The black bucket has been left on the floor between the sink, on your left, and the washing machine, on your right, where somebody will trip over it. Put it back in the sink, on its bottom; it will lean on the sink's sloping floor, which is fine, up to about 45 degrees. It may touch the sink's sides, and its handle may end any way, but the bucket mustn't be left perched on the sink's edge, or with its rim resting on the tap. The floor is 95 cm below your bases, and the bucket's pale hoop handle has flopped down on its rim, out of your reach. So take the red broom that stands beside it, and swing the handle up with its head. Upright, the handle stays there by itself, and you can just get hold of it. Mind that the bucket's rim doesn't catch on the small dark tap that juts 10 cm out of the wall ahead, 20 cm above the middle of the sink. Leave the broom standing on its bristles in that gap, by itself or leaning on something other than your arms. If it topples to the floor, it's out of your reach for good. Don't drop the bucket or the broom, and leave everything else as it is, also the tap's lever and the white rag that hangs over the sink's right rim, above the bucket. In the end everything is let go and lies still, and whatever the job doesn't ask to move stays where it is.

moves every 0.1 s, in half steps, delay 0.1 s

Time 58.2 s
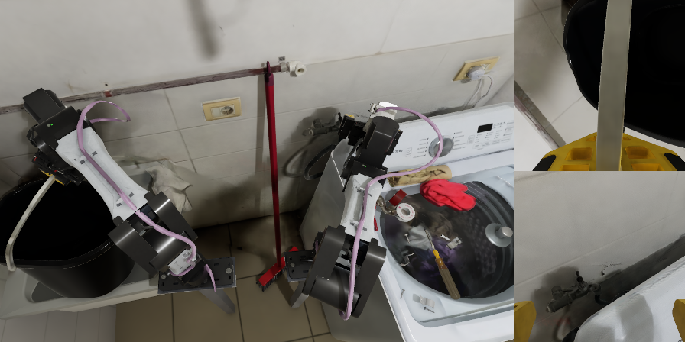C560 R575665382529534589594506467093 L383651336435576497572560464005

L499548538481492510495
L499538524483492508495
L501542522485494508495
L502542516485494510495
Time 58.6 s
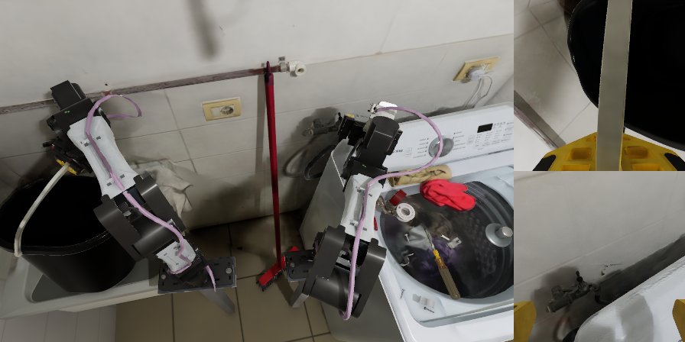C560 R575665382529534589594506467093 L383657345432573494569560459005

L503548523484494512495
L506558533484498512495
L504556531486498512495
L501550524489496511495
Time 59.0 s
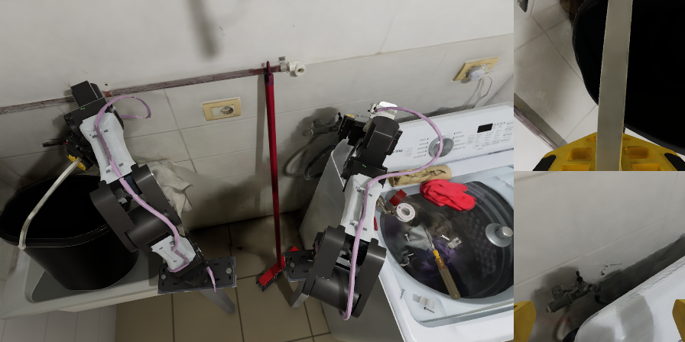C560 R575665382529534589594506467093 L384664351428569491565562456005

L499544522493494507495
L497540520493496507495
L498540512487496506495
L497540506483496506495
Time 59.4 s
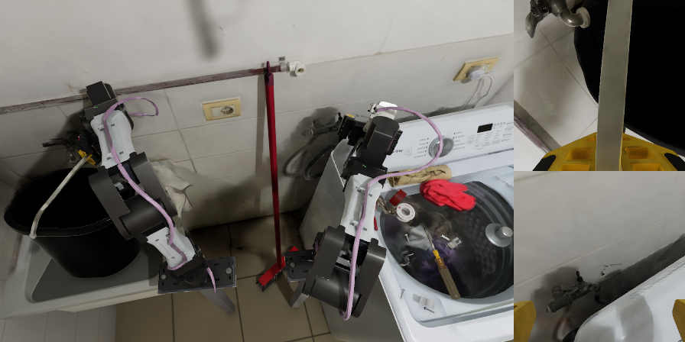C560 R575665382529534589594506467093 L383670361426567495563566459005

L499534492481496504495
L499530490481496504495
L501528490484496502495
L503532494484496502495
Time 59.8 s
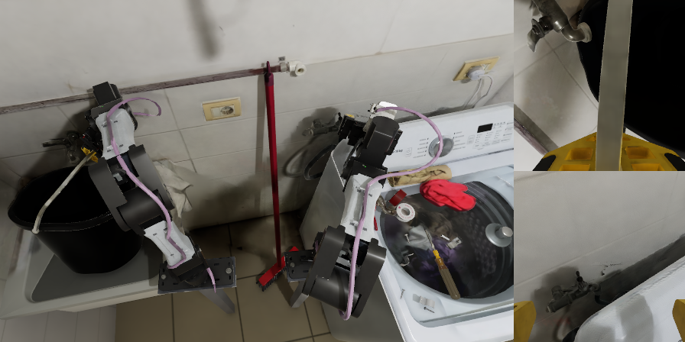C560 R575665382529534589594506467093 L383673364425566494561566457005

L503528490486496502495
L504524488486496500495
L504522488488496500495
L503526492488496500495
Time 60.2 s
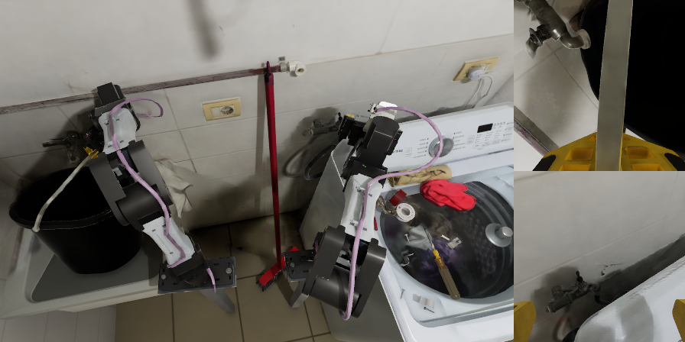C560 R575665382529534589594506467093 L382676365424564493560566456005

L505526495490496499495
L504526497490496499495
L505522493490496499495
L505518491492496497495
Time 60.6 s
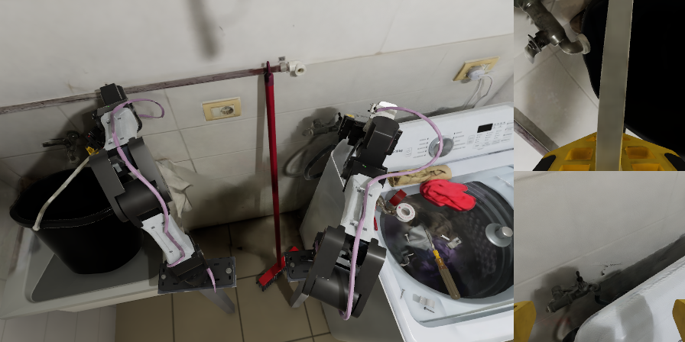C560 R575665382529534589594506467093 L382677367423563492559566455005

L506516487492496497495
L506514487492496497495
L506514485492496497495
L506514485492496497495
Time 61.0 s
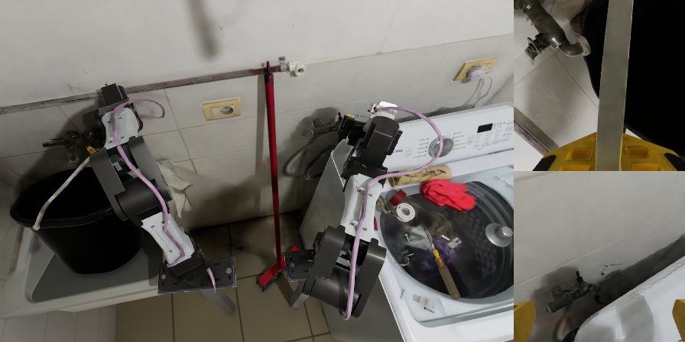C560 R575665382529534589594506467093 L382678367423563492559567454005

L506514487493496495495
L506514487493496495495
L506514487493498495495
L506512485493498495495
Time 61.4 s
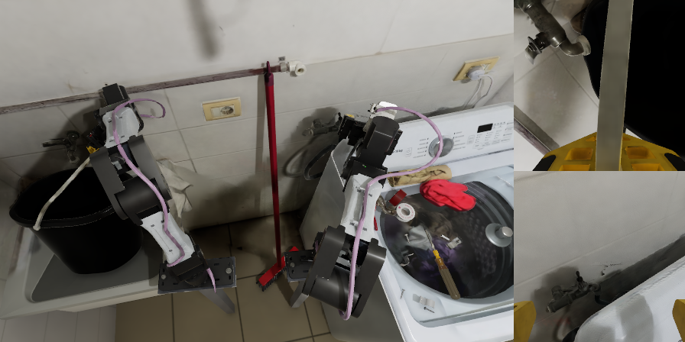C560 R575665382529534589594506467093 L382678367422562491559567455005

L508510485493498495495
L508510487493500495495
L507510489495500495495
L505510491495500495495
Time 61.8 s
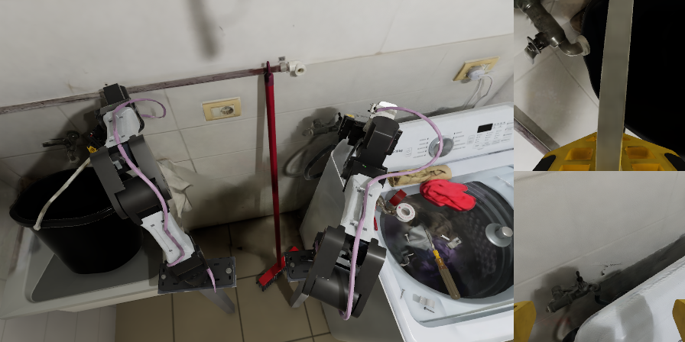C560 R575665382529534589594506467093 L382678367422562491559567455005

L505510491495500495495
L505510491495500495495
L503508492495500495495
L503508494
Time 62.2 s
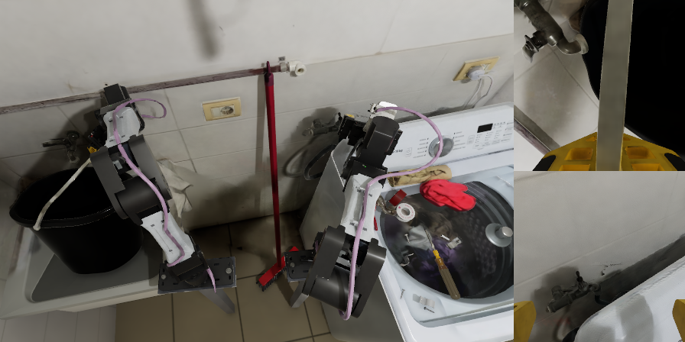C560 R575665382529534589594506467093 L383678367422562490560567455005

L503508494
L502508496
L501508496
L501508496
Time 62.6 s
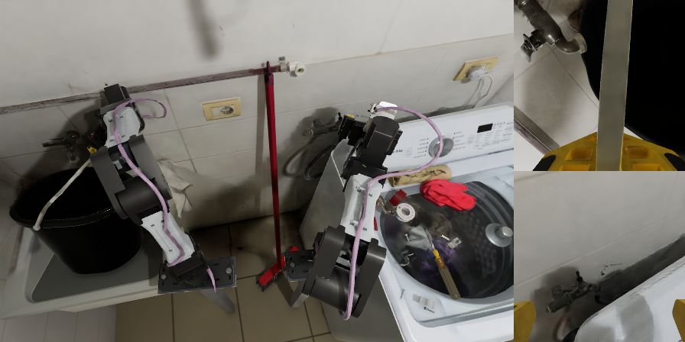C560 R575665382529534589594506467093 L383678367423562489560567455005

L500506498
L500506498
L500506498
hold
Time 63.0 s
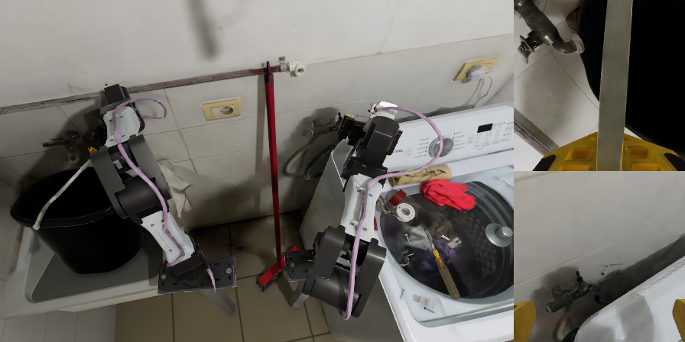C560 R575665382529534589594506467093 L383679366423563489560565454005

hold
hold
L498502500502500500540
L498502500502500500540
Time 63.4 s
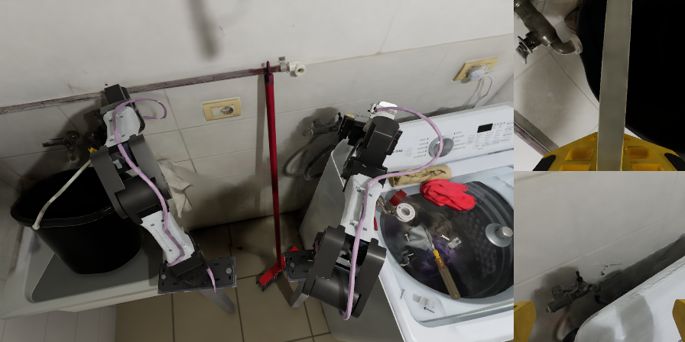C560 R575665382529534589594506467093 L383679366424564488561564454011

L498498504504502502529
L500494518507504505500
L501490522509504505500
L497488520509504505500
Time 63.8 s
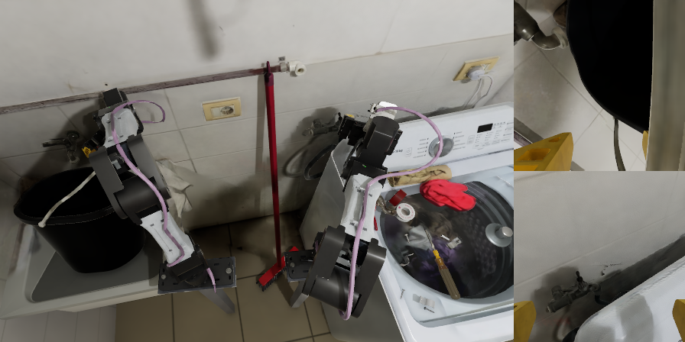C560 R575665382529534589594506467093 L383681363425565485563562453046

L500488516505502505500
L501490510
L521476509502502502515
L539460509502500502515
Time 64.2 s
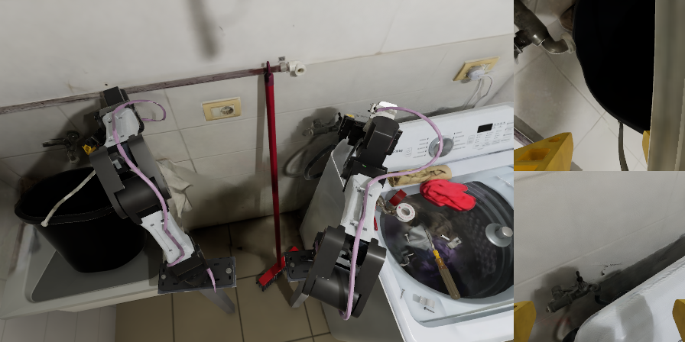C560 R575665382529534589594506467093 L383680365424564488561563453050

L567436498502498502531
L585412485504496502523
L569420466501494504522
L544434457501490504511
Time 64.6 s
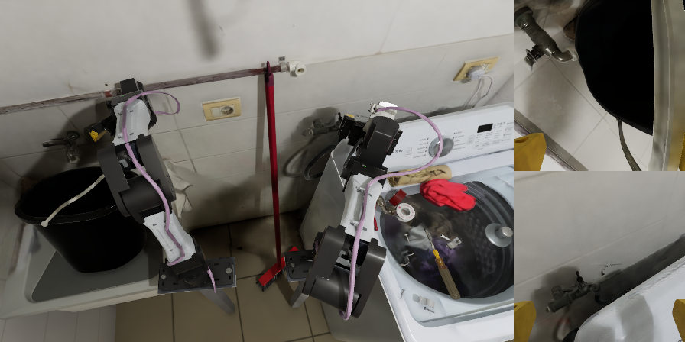C560 R575665382529534589594506467093 L394675369425565492560563451085

L520454456499490506506
L509466463497490506500
L508468469499492506500
L510466471499494506500
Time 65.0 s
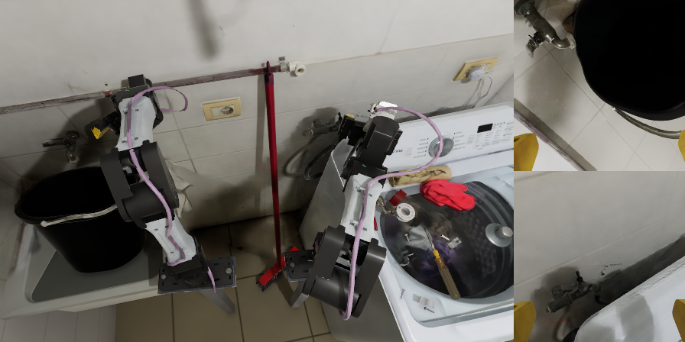C560 R575665382529534589594506467093 L399671365425565490561563452093

L511462473501494506500
L507466477501496506500
L503468480501496506500
L498470484501496506500
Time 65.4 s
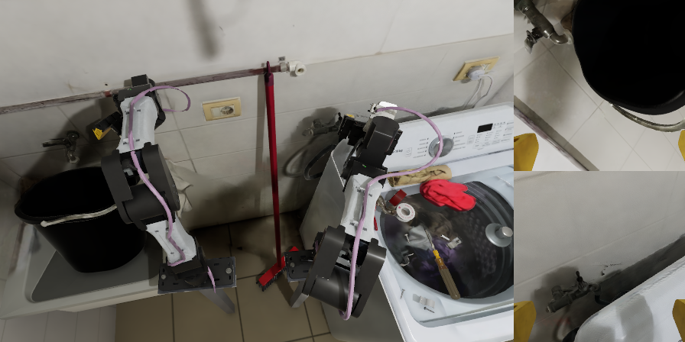C560 R575665382529534589594506467094 L401669364425565490561563453093

L498472484501496506500
L498474486501496506500
L498472486501496506500
L498476488503496506500
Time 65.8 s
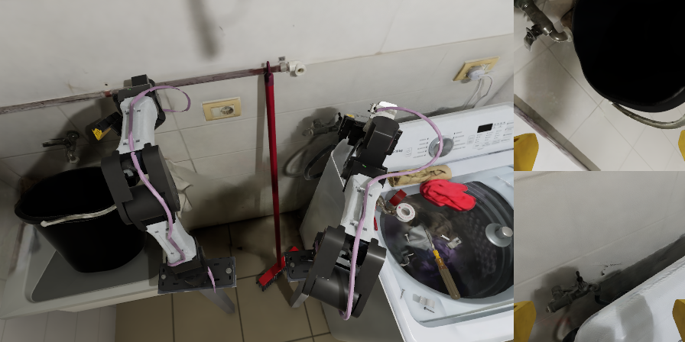C560 R575665382529534589594506467094 L401668363425565489561563453093

L497482494
L499492496
hold
hold
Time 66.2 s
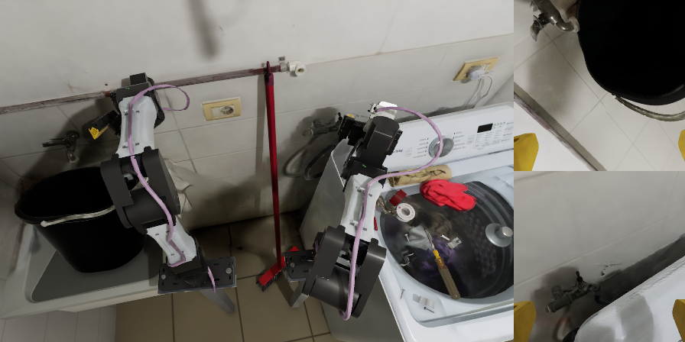C560 R575665382529534589594506467094 L400666362423563489560565455093

hold
hold
hold
hold
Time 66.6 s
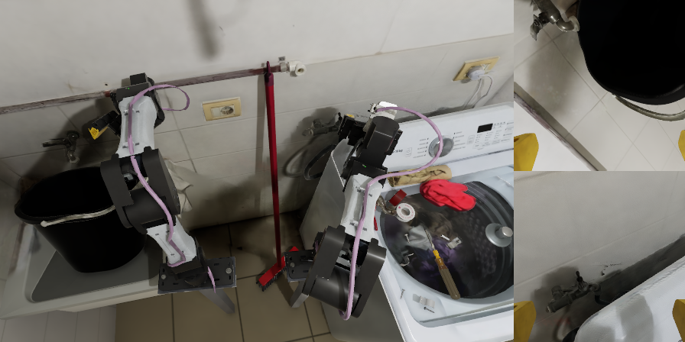C560 R575665382529534589594506467094 L400665362423563489560566455093

hold
hold
hold
hold
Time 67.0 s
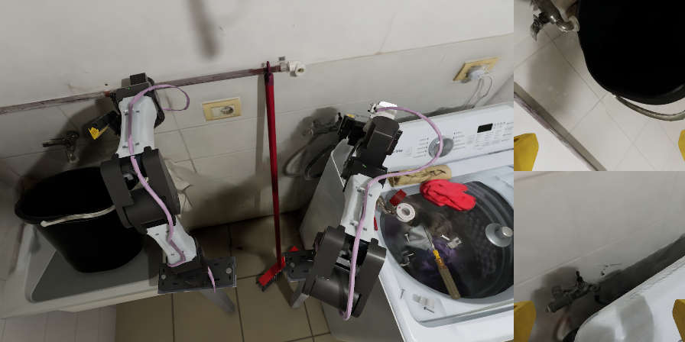C560 R575665382529534589594506467094 L400665362423563489560566455093

hold
hold
hold
hold
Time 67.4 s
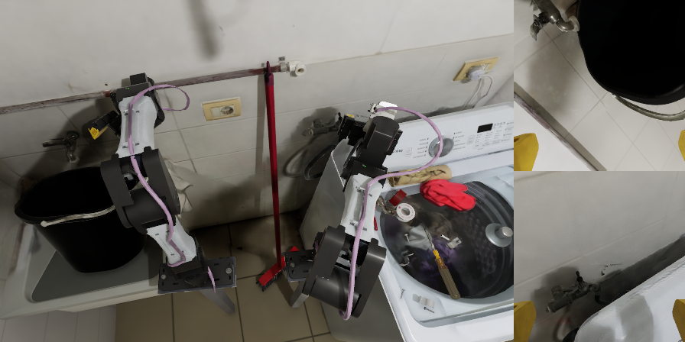C560 R575665382529534589594506467094 L400665362423563489560566455093

done
